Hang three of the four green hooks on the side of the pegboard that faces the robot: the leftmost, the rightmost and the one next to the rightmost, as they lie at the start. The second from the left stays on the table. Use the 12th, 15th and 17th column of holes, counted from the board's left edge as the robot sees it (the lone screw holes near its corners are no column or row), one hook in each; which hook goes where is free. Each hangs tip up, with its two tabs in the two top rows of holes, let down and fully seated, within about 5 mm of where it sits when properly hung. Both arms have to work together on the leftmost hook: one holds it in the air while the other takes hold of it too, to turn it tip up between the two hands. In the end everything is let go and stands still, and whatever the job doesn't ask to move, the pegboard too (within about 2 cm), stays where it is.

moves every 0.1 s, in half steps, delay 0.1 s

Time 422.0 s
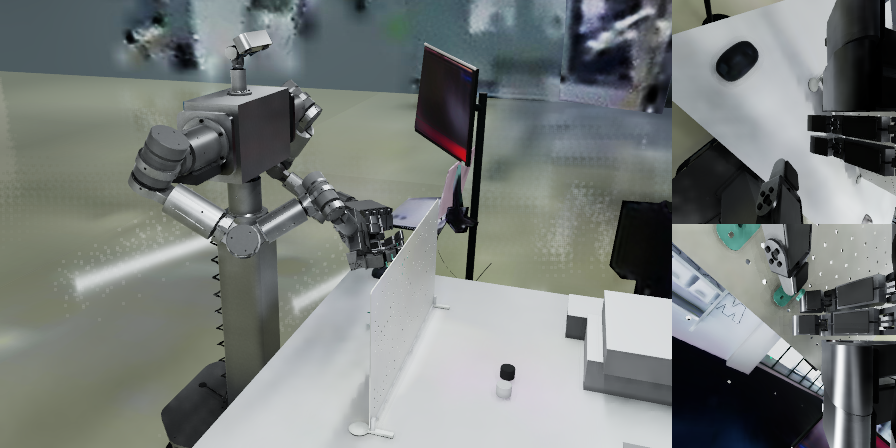C521 R551676677598487484486510402012e447652627 L525713774491598480593501464041e451662841

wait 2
R497500500
R496500501
hold
R497498500
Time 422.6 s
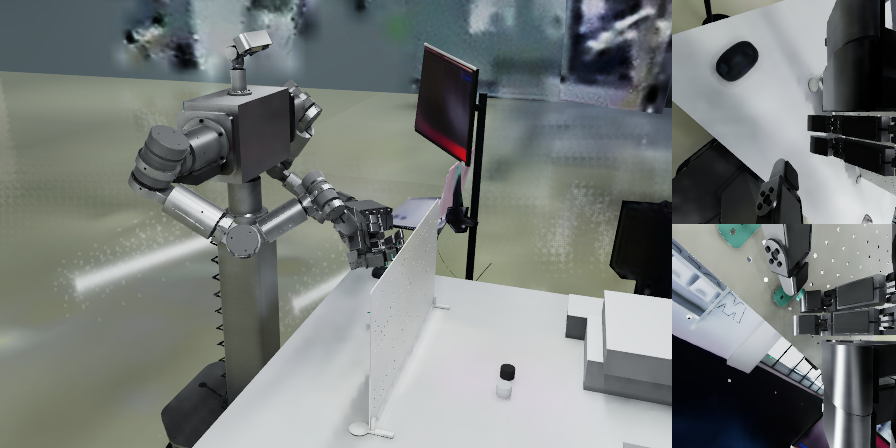C521 R551675677598486485486510401012e447652627 L525713774491598480593501464041e451662841

R496498498
hold
hold
hold
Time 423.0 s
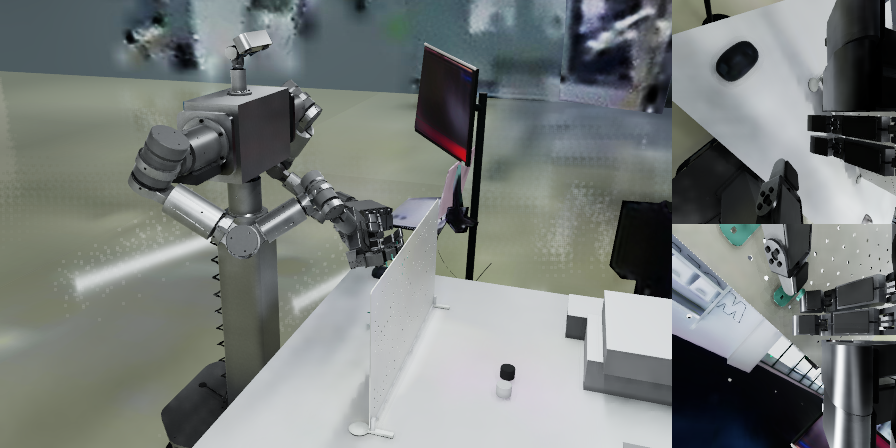C521 R551674677598486485486510401012e447652627 L525713774491598480593501464041e451662841

hold
R501500499
R503500497
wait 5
R503500500
R504498499
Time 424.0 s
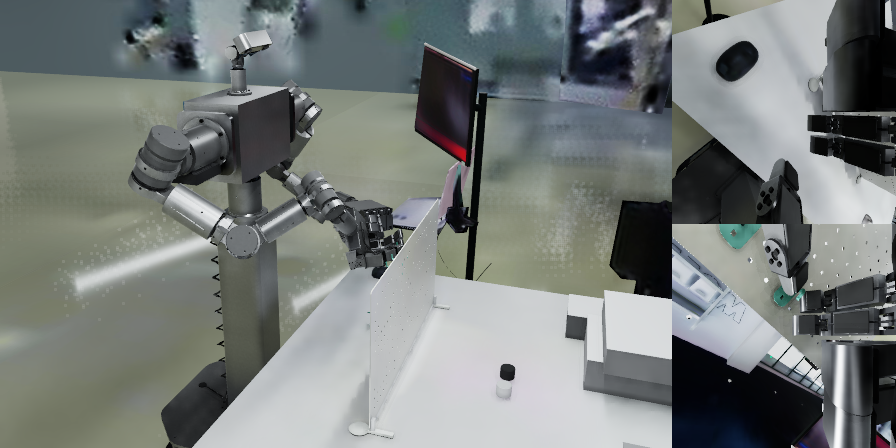C521 R551675677598487484486510402012e447652627 L525713774491598480593501464041e451662841

hold
hold
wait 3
R501502499
R504502499
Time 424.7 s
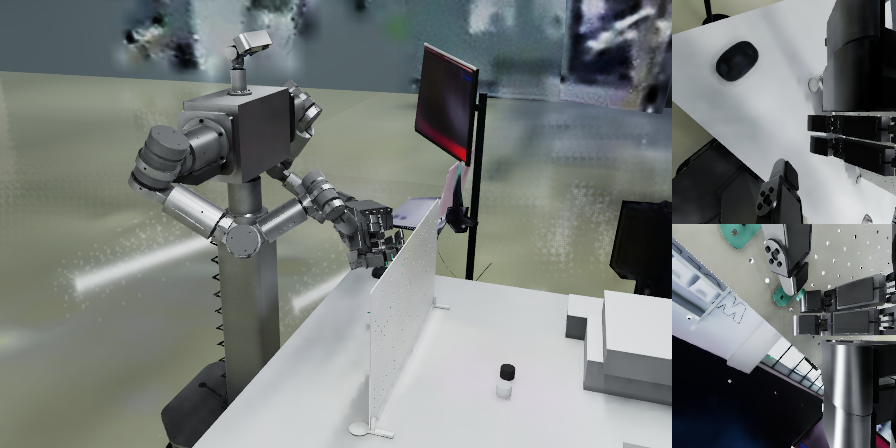C521 R551675677598487484486510402012e447652627 L525713774491598480593501464041e451662841

R504500499
hold
hold
hold
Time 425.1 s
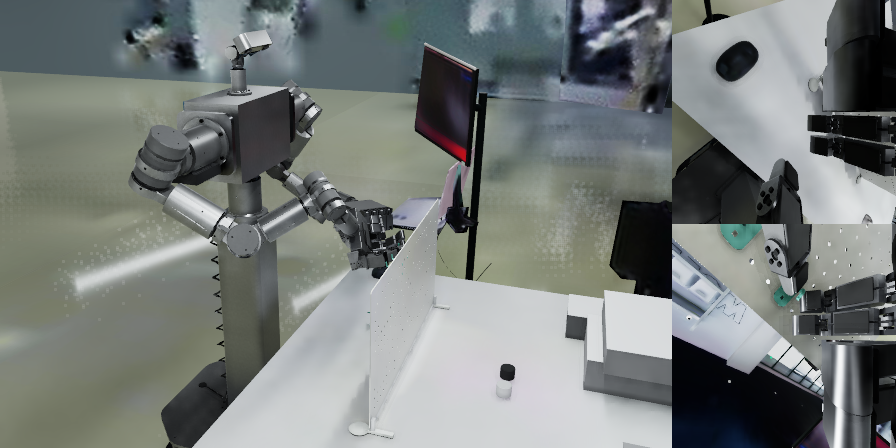C521 R552675676598487484486510402012e448651627 L525713774491598480593501464041e451662841

hold
R501500499
R504500499
R504500499
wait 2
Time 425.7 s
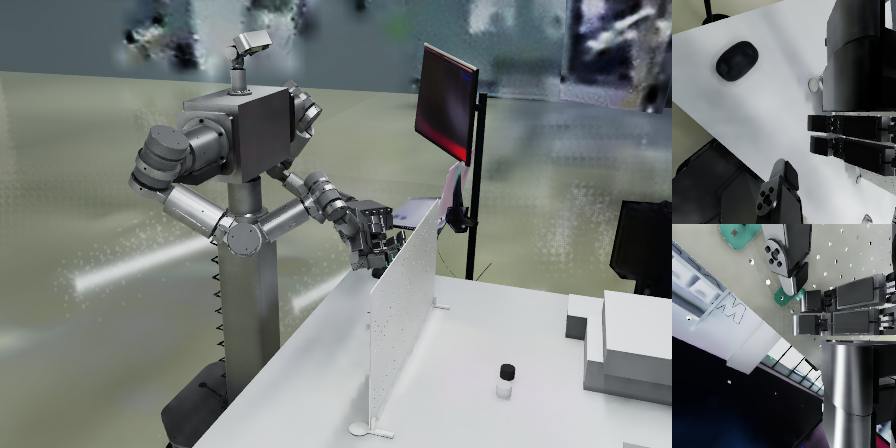C521 R552675676598487484485510402012e448651627 L525713774491598480593501464041e451662841

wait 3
R500502500
R503504500
R503504500
R500504500
R500504500
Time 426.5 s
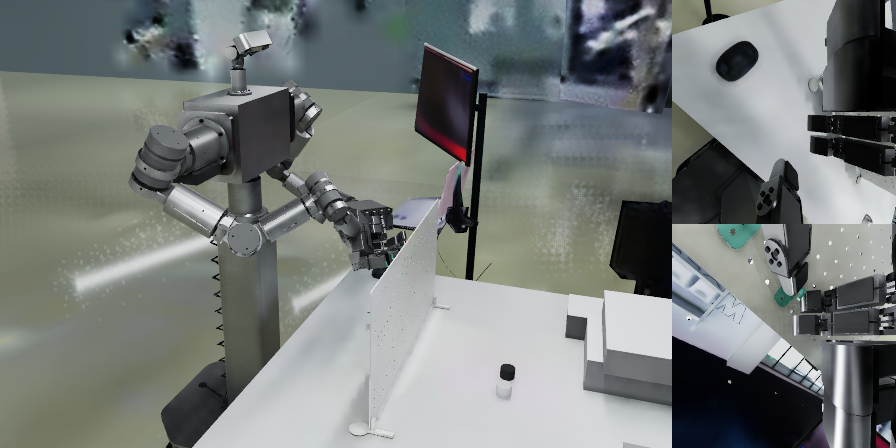C521 R553675676598487484485510402012e448651627 L525713774491598480593501464042e451662841

hold
hold
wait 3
R500504500
R500504500
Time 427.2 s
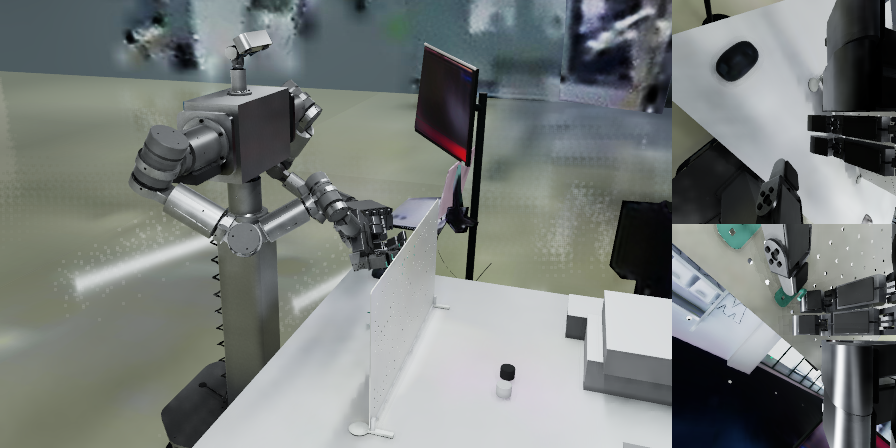C521 R553676676598487484485510402012e448651627 L525713774491598480593501464042e451662841

R501504499
R501504499
hold
hold
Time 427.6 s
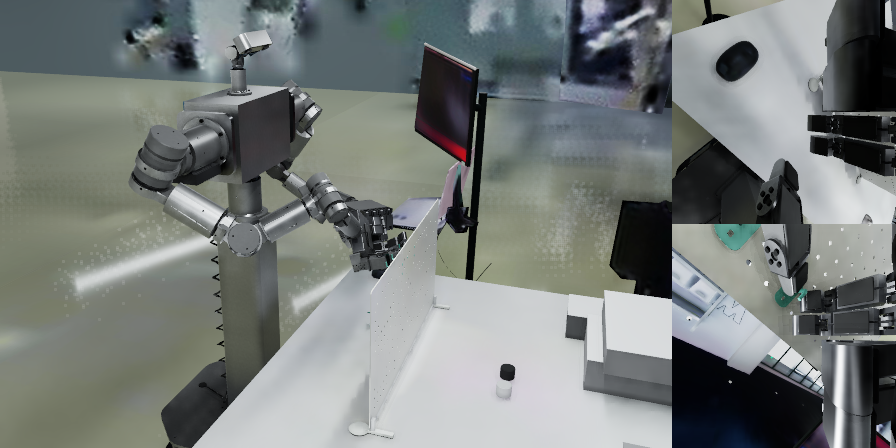C521 R553676676598487484485511402012e448651627 L525713774491598480593501464042e451662841

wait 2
R500502500
hold
R497502500
R496502501
hold
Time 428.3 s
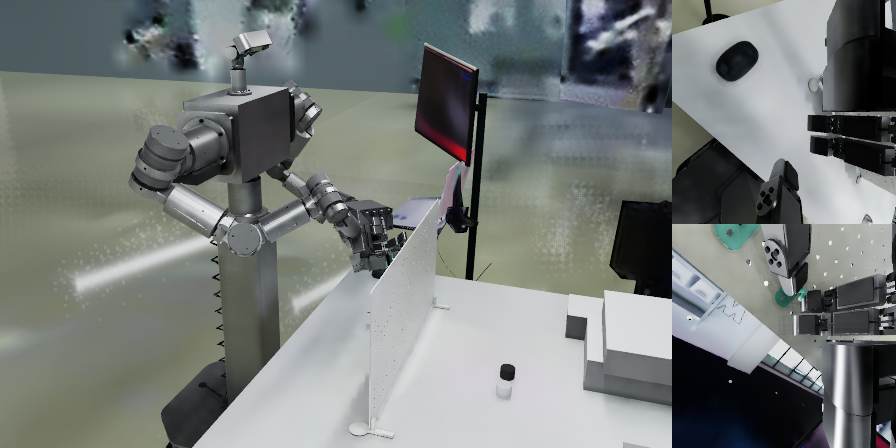C521 R553676676598486484486511402012e448651627 L525713774491598480593501464042e451662841

R497502500
R496502498
R496500501
hold
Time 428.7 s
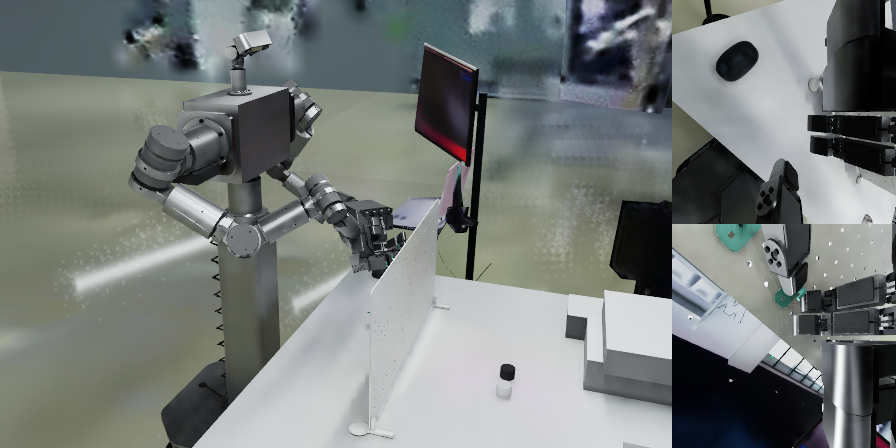C521 R553676676598486484485510402012e447652627 L525713774491598480593501464042e451662841

hold
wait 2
R500500500500500500510
R500500500500500500510
hold
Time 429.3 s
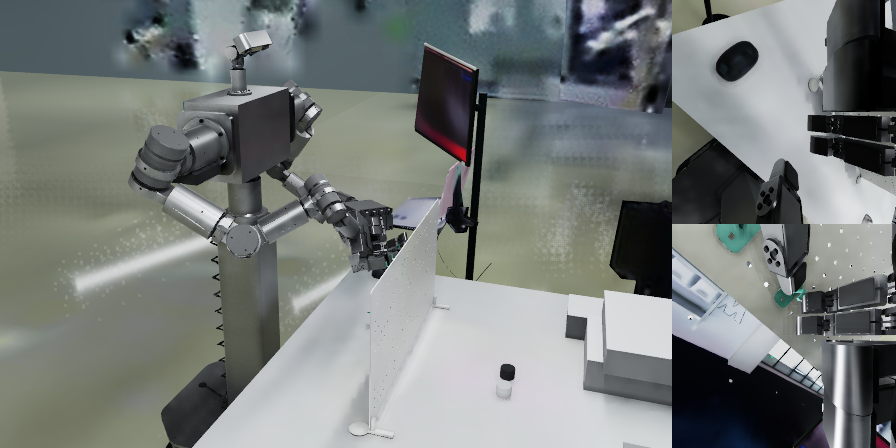C521 R553676676598486484485510402022e447652627 L525713774491598480593501464042e451662841

hold
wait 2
R499502499500500500513
R499500499500500500513
R490500501
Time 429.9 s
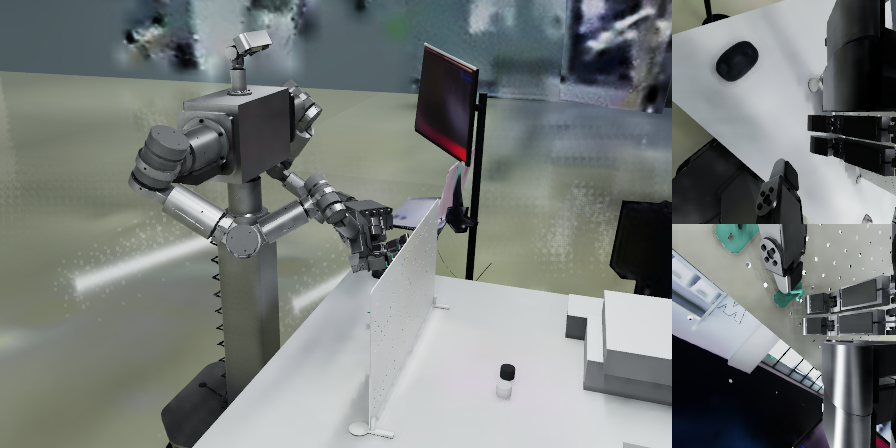C521 R552676676598486484486510402036e447652627 L525713774491598480593501464042e451662841

R484500504
R479502506
R476500509
R474500510
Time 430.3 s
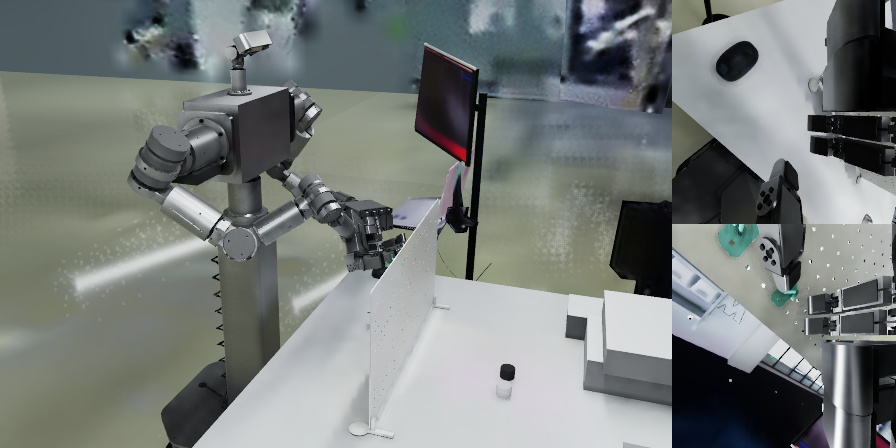C521 R548676677598486484486510402036e444654627 L525713774491598480593501464042e451662841

R481500506
R480502505
R476502506
R473500509
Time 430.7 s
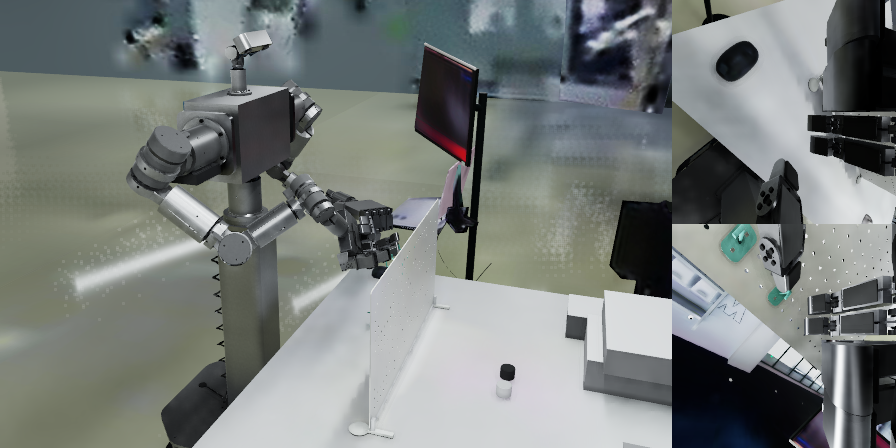C521 R543676679598486484486511402036e440657628 L525713774491598480593501464042e451662841

R471500508
R471502508
R480502505
R480502502
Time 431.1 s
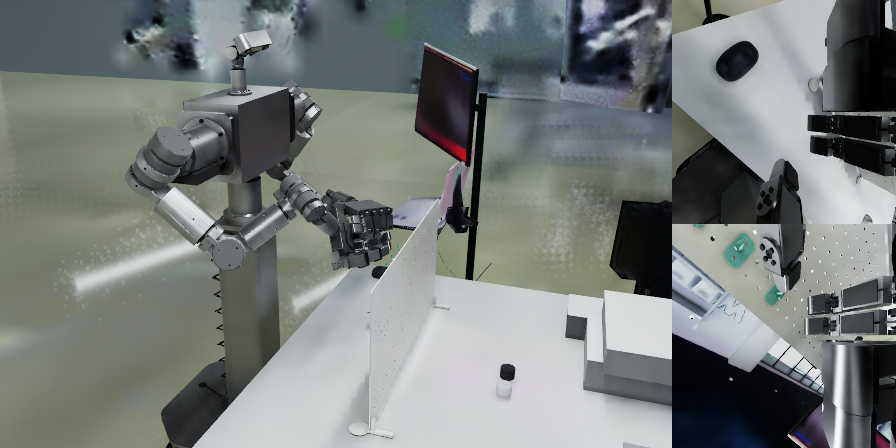C521 R538676680598486484486511402036e436660629 L525713774491598480593501464042e451662841

R475502499
R472504499
R475504499
R477502499
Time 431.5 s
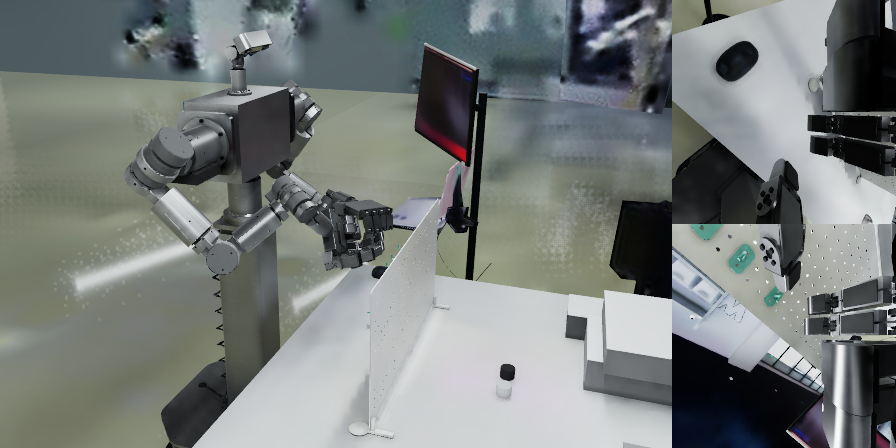C521 R533677680598486484486511402036e432662629 L525713774491598480593501464042e451662841

R480502499
R483502499
R484502498
R487502498
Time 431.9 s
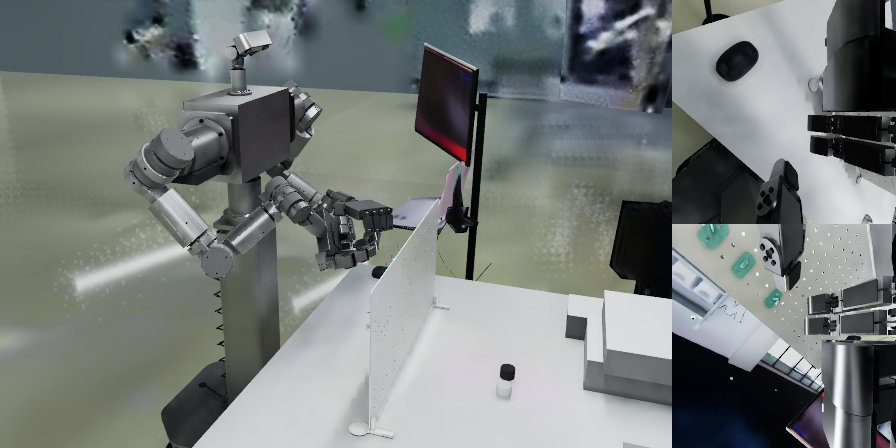C521 R529677680598486484486511402035e429664628 L525713774491598480593501464042e451662841

R489502497
R490502495
R490502495
R490502495
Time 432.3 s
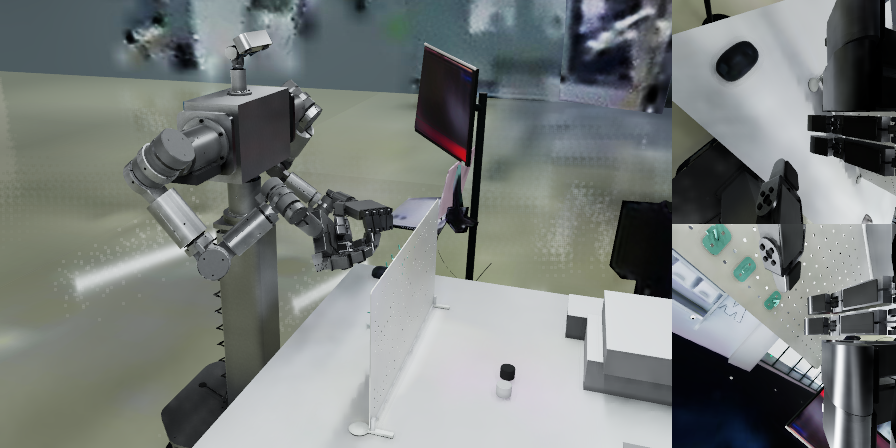C521 R527677680598486484486510402036e428665628 L525713774491598480593501464042e451662841

R492500497
R492500497
R492502497
R493502498
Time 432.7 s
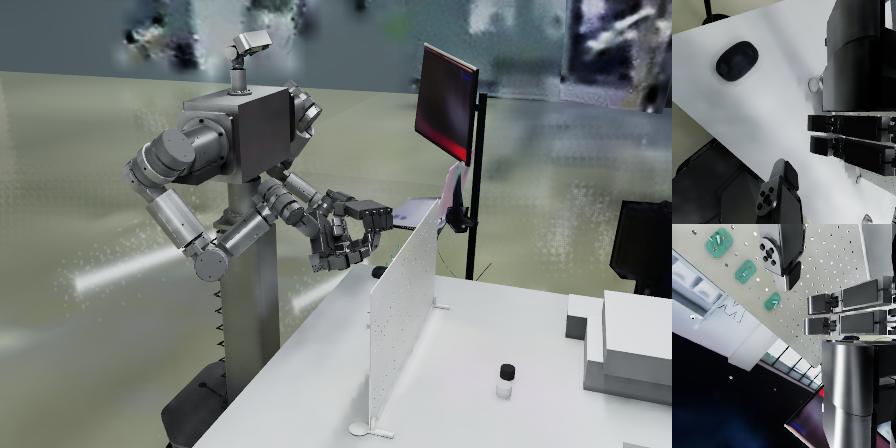C521 R525678680598486485486510402036e426665628 L525713774491598480593501464042e451662841

R494500497
R494500497
R494502497
R496502498
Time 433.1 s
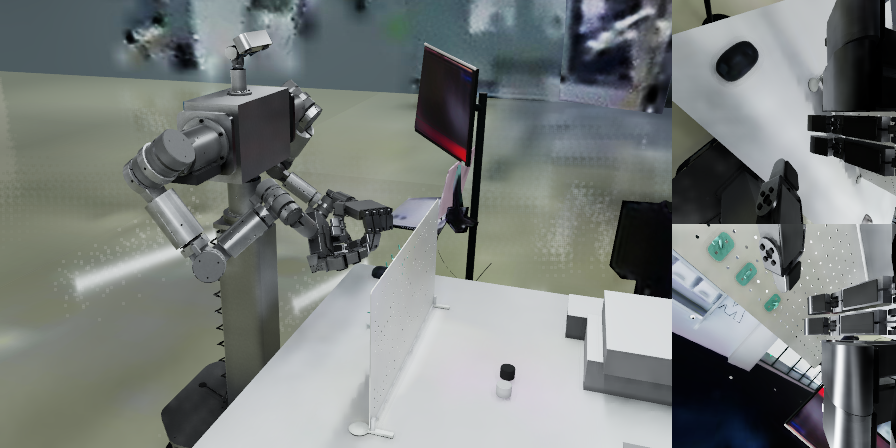C521 R524678679598486485486510401036e425666627 L525713774491598480593501464042e451662841

R496502498
R494500497
R494500497
R496500498
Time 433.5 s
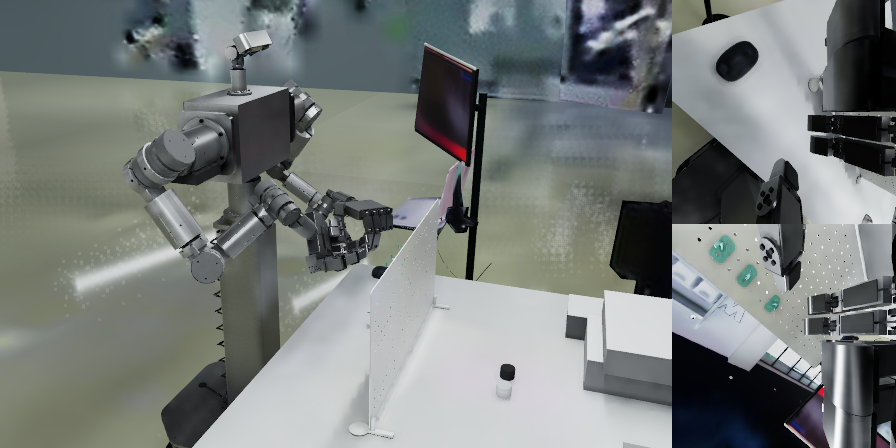C521 R523678679598486485486510401036e424666627 L525713774491598480593501464042e451662841

R496502498
R494502497
R494500497
hold
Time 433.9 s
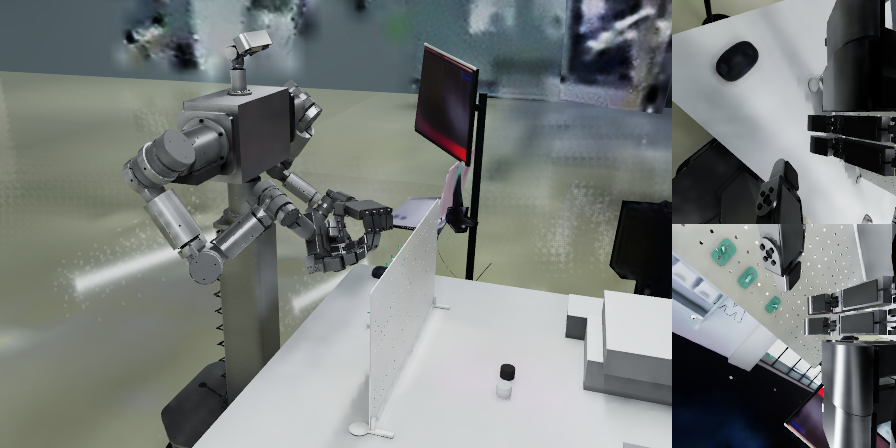C521 R522678679598486485486510401036e423666627 L525713774491598480593501464042e451662841

hold
hold
hold
hold
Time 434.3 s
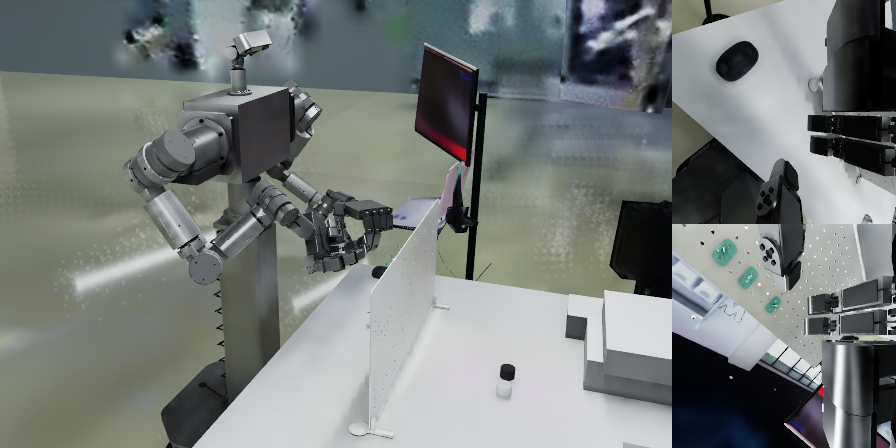C521 R522678679598486485486510401036e423666627 L525713774491598480593501464042e451662841

hold
hold
hold
hold
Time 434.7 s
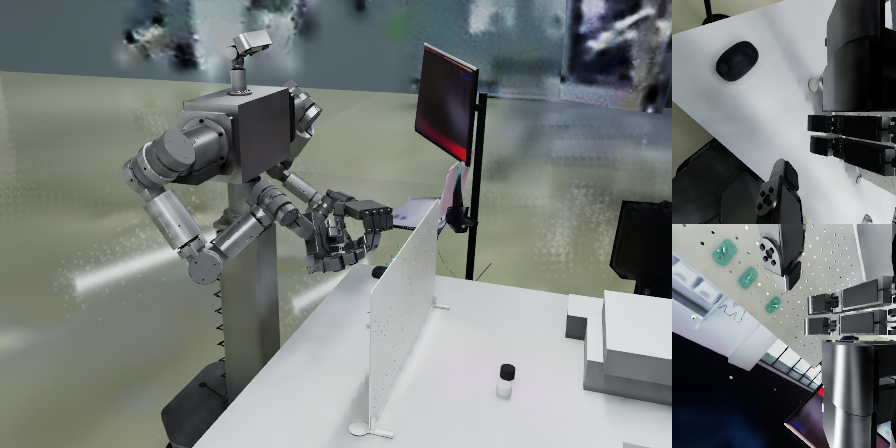C521 R522678679598486485486510401036e423666627 L525713774491598480593501464042e451662841

hold
hold
hold
hold
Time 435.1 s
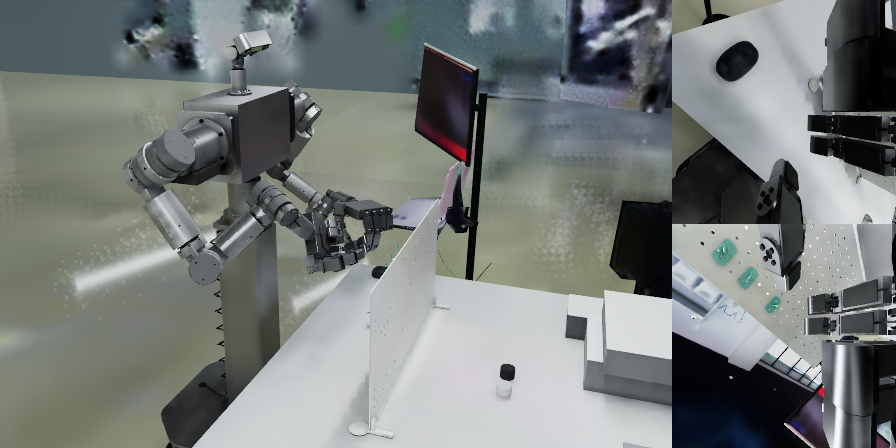C521 R522678679598486485486510401036e423666627 L525713774491598480593501464042e451662841

done
